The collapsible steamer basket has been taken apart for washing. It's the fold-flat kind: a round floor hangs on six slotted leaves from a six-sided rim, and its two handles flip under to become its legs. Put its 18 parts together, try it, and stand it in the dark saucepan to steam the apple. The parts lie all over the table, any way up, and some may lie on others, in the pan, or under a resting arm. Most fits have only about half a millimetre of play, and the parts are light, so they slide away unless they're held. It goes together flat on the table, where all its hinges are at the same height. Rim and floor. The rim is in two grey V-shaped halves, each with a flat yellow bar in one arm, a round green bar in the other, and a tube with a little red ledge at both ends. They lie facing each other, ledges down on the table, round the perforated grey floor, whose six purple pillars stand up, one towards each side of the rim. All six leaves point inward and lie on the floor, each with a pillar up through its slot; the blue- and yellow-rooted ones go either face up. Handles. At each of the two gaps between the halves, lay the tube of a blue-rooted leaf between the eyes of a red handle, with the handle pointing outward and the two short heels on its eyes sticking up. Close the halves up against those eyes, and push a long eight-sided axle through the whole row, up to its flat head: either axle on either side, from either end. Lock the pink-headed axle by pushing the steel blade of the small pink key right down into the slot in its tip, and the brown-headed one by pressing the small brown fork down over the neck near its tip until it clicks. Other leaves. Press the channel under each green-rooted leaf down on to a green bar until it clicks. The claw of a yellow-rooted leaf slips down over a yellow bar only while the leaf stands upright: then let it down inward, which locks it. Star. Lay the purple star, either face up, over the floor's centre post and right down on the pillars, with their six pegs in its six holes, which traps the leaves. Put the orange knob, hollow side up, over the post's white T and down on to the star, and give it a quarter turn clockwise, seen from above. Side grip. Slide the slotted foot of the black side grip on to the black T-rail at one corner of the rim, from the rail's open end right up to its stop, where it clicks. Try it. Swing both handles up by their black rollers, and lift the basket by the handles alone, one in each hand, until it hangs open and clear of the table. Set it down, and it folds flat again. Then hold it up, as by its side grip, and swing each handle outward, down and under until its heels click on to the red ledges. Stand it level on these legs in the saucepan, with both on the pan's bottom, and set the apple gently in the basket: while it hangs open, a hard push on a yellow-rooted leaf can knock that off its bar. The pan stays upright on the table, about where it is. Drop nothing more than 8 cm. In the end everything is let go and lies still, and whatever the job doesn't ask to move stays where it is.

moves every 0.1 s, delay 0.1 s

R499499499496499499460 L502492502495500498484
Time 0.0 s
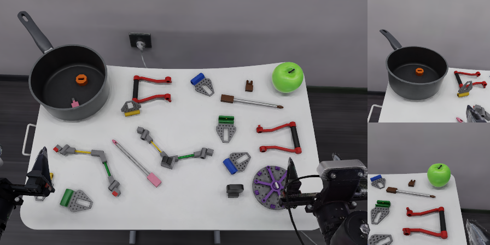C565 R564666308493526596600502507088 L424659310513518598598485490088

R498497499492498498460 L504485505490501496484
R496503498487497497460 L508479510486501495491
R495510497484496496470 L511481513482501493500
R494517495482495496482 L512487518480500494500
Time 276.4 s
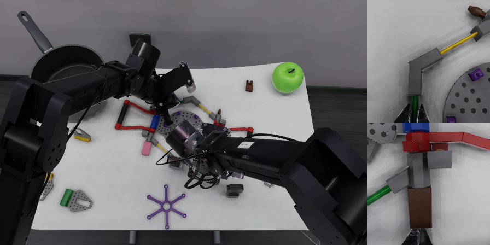C565 R514709314505598520597500475000 L499709361556581516529499404006

R501498505503501499500 L502498499500501499514
R501498505503501499500 L502498499500501499511
R501499504 L502498499500501499507
L503497500
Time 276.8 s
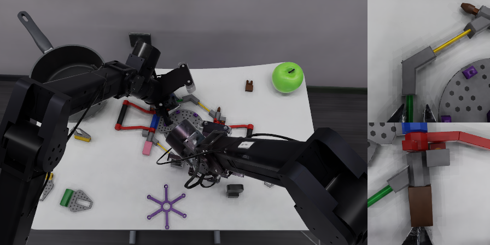C565 R515709316506597523597500475000 L499709361556581516530499404016

L503497500
L503497500
L503497500
L503497500
L503497500
L503497500
L503498500
L503498500
L502498500
L502498500
L502498500
L502498499
L502498500
L502498500
L502498500
L502498499
L502498500
L502498500
L502498500
L502498500
L502498499
L502498500
L502499500
L502499499
hold
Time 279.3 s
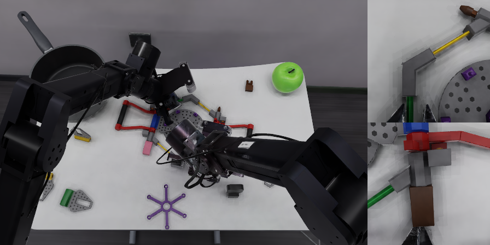C565 R515709316506597523597500475000 L499709361557581516529499404016

hold
R498490494 L497494498
R496480488 L493488497
R498478490497496501500 L491477503498497500500
R501482495495492502500 L489469511497493501500
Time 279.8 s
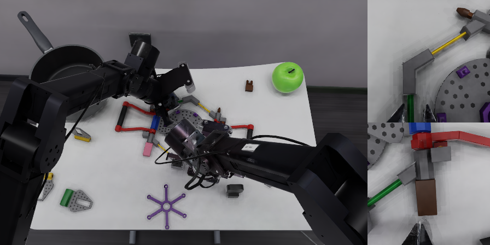C565 R513703314504597523597502475000 L498705360558580515528498404016

R503489498492486504500 L481469519494486503511
R503493498492482506500 L475472523492482505511
R501497497494486504500 L479486515494486505506
R500498497495486505520 L476492513493485505500
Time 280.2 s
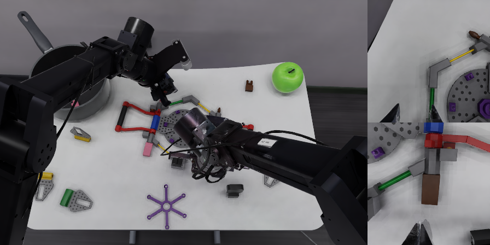C565 R514700315495599516599507490000 L494694368554582518542493409026

R500498497494483507520 L473492514491482505500
R499497498495480510513 L469488518490478505500
R499496499496479511500 L466491518490477506500
R498496499498479512500 L464495514489477507500
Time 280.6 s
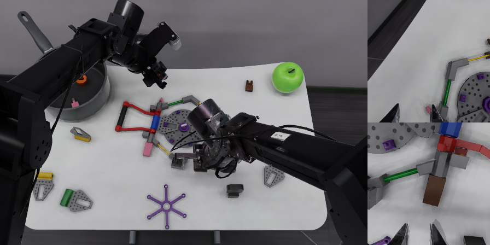C565 R515699315483598508598516509019 L486688373548585520560485421026

R498496500499479513500 L464495512489478506500
R498495501501479513500 L465496509490478506500
R497494501502479513500 L464497508490477506500
R497493500504480514500 L463497507490477506500
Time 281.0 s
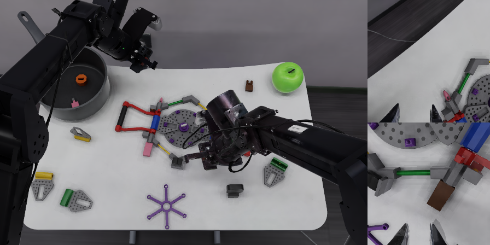C565 R516698316467594503590530532019 L475684377539590521578479441026

R498493500505480514500 L462497505490477506500
R498492502506481514500 L462499503490478506500
R497491502507481514500 L462500502490478507500
R498490502509482515500 L462500499490478507500
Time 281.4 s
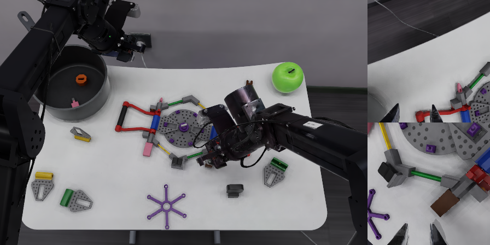C565 R516696318453588500576540552019 L464682379531593520591477465026

R498490502509482515500 L461500497490477507500
R499489503511483515500 L461500496491477507500
R499489502512483515500 L462502495491478507500
R500489501512484514500 L462503493490478508500
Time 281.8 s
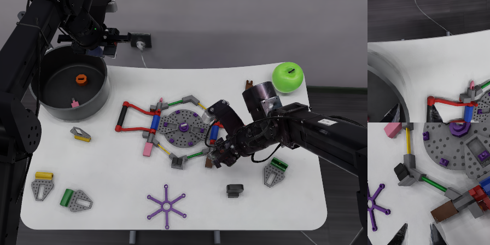C565 R518693320439579501557543570019 L453680378522596516597479491026

R499488502513484514500 L461503491490478508500
R500488502514485515500 L461504487489478508500
R501487502515486515500 L462504486489478509500
R502488501516487514500 L463506483488479509500
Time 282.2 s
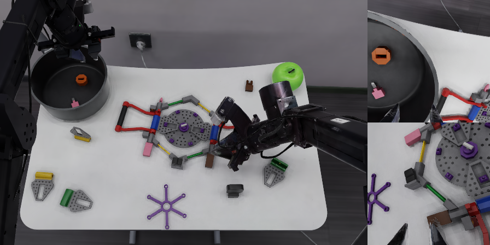C565 R520690322427569503539538584019 L442680375514599509597485518026

R502487501516487514500 L463509479487480510500
R502487501517488513500 L468514473485484510500
R502488501517489513500 L471518468483487510500
R500491499511492510500 L479511476488492507500
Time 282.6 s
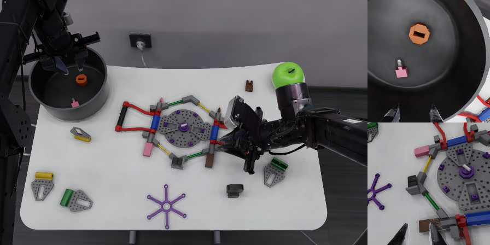C565 R522687323418557506523524594019 L433686365506599491592498538026

R500492499509494508500 L486512488495496505500
R500495498507495507500 L490516495499498504500
R500495498506495507500 L492519499500498504500
R499495498505495506500 L492516500501499504500
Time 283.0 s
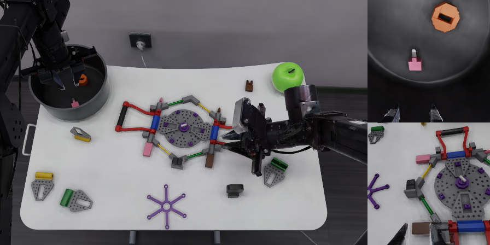C565 R523686324415552508518515597019 L432692361506599486591501541026

R498495497504496506500 L492511499501499504500
R498496497503497505500 L492508500501499504500
R498496497503497505500 L492506500501499504500
R498496497502497505500 L492505499500499504500
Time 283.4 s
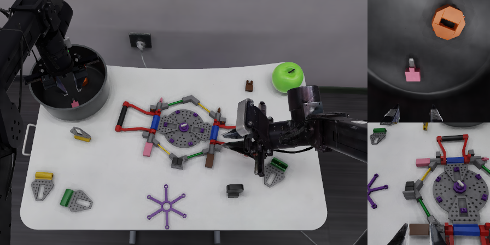C565 R524685324413549508515510598019 L432697361506599487591500541026

R500498497505496506500 L492501499500499504500
R502501497508495508500 L492499499500499504500
R503502497510495509500 L492499498500499504500
R501500497508496507500 L491498498500499504500
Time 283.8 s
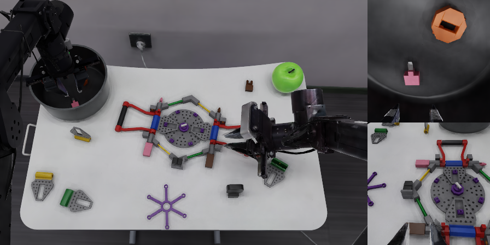C565 R525687324411544509512502599019 L432698361506599487591500541026

R498497497504497505500 L492498499500499504500
R497496497501497504500 L492498499500499504500
R497496496500498504500 L491498499500499504500
R497496496499498504500 L492498499499499504500
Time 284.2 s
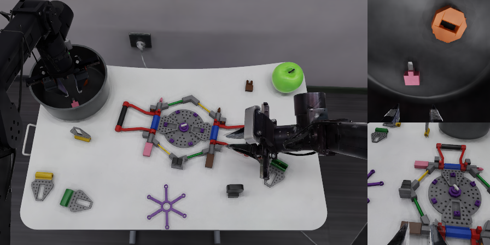C565 R526687325410542510510498599019 L432698361506599487591500541026

R497496497499498504500 L492498499499499504500
R498496497499498503500 L491499498499499504500
R498497496499498503500 L491501496499499504500
R498497496499499503500 L491501496498499504500
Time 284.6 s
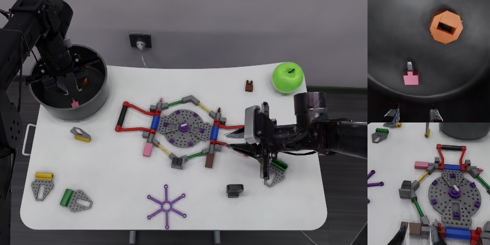C565 R526687325410542510510498600019 L432698361506599488591500541026

R497497497499499503500 L491499498499499504500
R497497497499499503500 L492499499500499504500
R498497497499498503500 L491500498499499504500
R498497497499498503500 L492500498499499504500
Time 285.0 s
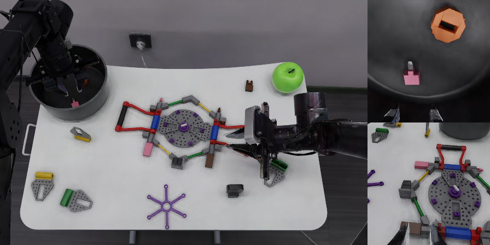C565 R526687325410542510510498599019 L432698361506599488591500541026

R497497496499499503500 L492499498499499504500
R497497496499499503500 L492499497499499504500
R498497497499499503500 L492500498499499504500
R497496497499498503500 L492500498499499504500
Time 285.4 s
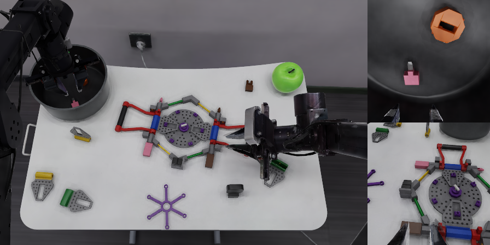C565 R526687324410542510510498599019 L432697361506599488591500541026

R497496497499498503500 L491499497499499504500
R497496497499499503500 L491499498499499504500
R497497496499499503500 L492500498499499504500
R497497497499498503500 L492499498499499504500
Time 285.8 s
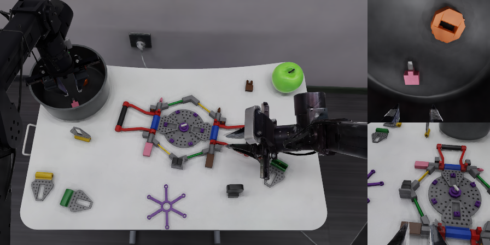C565 R526687325410542510510498599019 L432697361506599488591500541026

R497496497499498503500 L491500497499499504500
R497496496499498503500 L491500497499499504500
R498497496499499503500 L492500498499499504500
R497497496499499503500 L492499499499499504500
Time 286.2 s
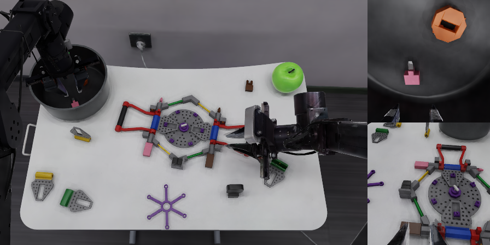C565 R526687325410542510510498599019 L432698361506599487591500541026

R497497497499498503500 L492499498499499504500
R498496497499498503500 L491500497499499504500
R497496496499498503500 L491501497499499504500
R497497496499499503500 L492500497499499504500
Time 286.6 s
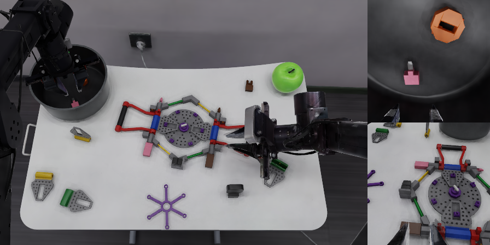C565 R526687325410542510510498600019 L432698361506599488591500541026

R497497496499499503500 L492499498499499504500
R497497497499499503500 L491499498499499504500
R497497497499498503500 L491499498499499504500
R498496497499498503500 L492499498499499504500
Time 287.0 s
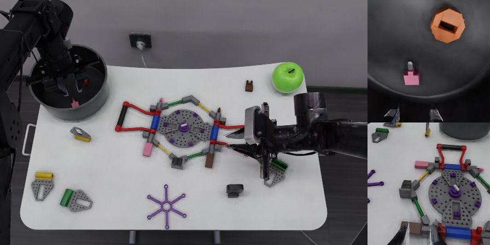C565 R526687325410542510510498599019 L432697361506599488591500541026

R498497496499498503500 L492499498499499504500
R497497496499499503500 L491500498499499504500
R497497496499499503500 L491500498499499504500
R497497497499499503500 L492500498499499504500
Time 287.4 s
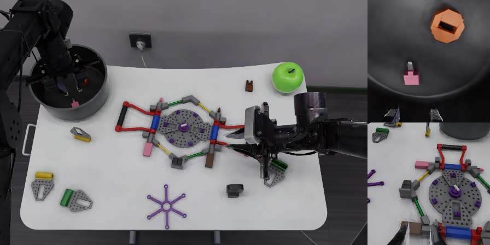C565 R526687324410542510510498599019 L432697362506599488591500541026

R497496497499498503500 L491500497499499504500
R497497497499498503500 L491500497499499504500
R497497497499499503500 L492500498499499504500
R497497496499499503500 L492499499499499504500
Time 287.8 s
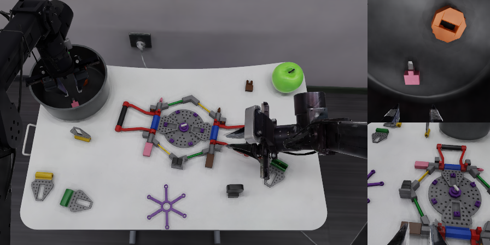C565 R526687325410542510510498599019 L432698361506599488591500541026

R497497496499498503500 L492499498499499504500
R497496496499498503500 L491500497499499504500
R497496496499498503500 L491501497499499504500
R497497497499499503500 L492500497499499504500
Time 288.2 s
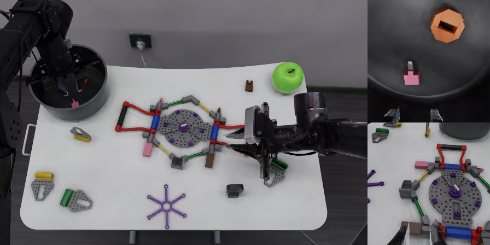C565 R526687325410542510510498599019 L432697361506599488591500541026

R497497497499499503500 L492499498499499504500
R497496497500498503500 L491499498499499504500
R497497496499498503500 L491499498499499504500
R498497496499498503500 L492500498499499504500
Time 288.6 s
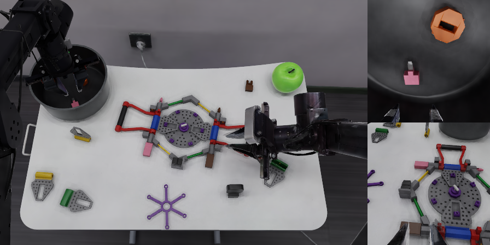C565 R526687325410542510510498599019 L432697361506599488591500541026

R497496497499498503500 L492500498499499504500
R497496497499499503500 L491500498499499504500
R497497496499499503500 L491499498499499504500
R497497496499498503500 L492499498499499504500
